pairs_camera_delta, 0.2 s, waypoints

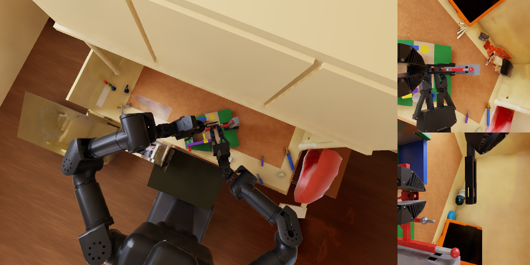R 81 -25 997, -22 -90 37, 98 -22 3, 14. L 11 -26 894, 68 -9 73, 23 97 -9, 10. Camera 1126, 0 -12 -99

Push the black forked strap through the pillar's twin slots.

R: position x=+0 y=+0 z=+3 grip=-14 | L: position x=+1 y=+0 z=+1 grip=-10
